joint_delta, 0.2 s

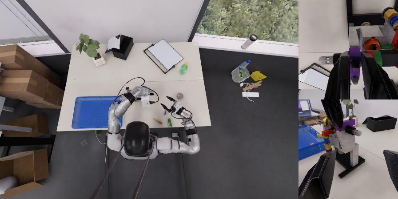R joints 5 -70 -5 -15 69 -2 42, 282 -154 194, 60 80 -6, 80 -60 -1, 59. L joints -135 22 -119 36 -29 -40 -68, 326 -21 195, 27 0 -96, -7 100 -2, 14. Camera 19 -43 1053, 30 0 -95, 3 -100 1

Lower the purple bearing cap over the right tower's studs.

R500500500500500500500501 L502502498492505505509486
